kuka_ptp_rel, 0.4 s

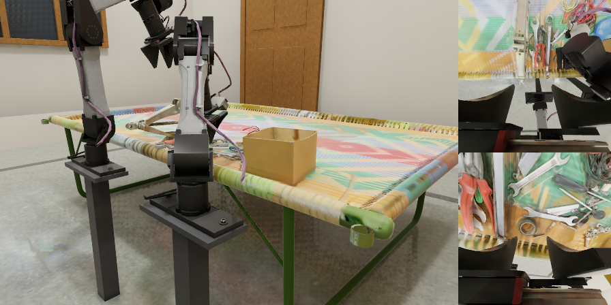R joints 48 128 111 -61 8 33, 305 107 60, 23 6 -97, 26 -97 0, 68. L joints 11 85 110 -88 6 10, 273 271 300, 46 -2 -89, -2 -100 1, 87. Camera -369 -711 283, 68 69 -25, 71 -70 0

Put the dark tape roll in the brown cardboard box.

R: PTP_REL {A1 0.04, A2 0.12, A3 -0.07, A4 0.06, A5 0.00, A6 0.02}
R: GRIP(68.0)
